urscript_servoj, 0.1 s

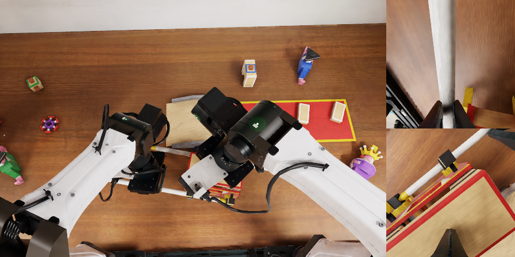R joints 42 89 80 -73 -11 -88, 201 -19 194, -5 24 -97, 76 63 12, 0. L joints -26 91 59 -67 16 -102, 184 113 94, -28 -19 -94, 95 -21 -24, 10. Camera 66 30 793, 36 -1 -93, -3 -100 0
servoj([0.7409, 1.5542, 1.4022, -1.2797, -0.1975, -1.5284]) # right
rq_move(255) # right
servoj([-0.4485, 1.5841, 1.0264, -1.1772, 0.2852, -1.7888]) # left
rq_move(228) # left

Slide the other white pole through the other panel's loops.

servoj([0.7553, 1.5730, 1.3819, -1.2785, -0.1953, -1.5244]) # right
servoj([-0.4928, 1.6121, 1.0530, -1.1817, 0.2885, -1.8243]) # left
rq_move(255) # left
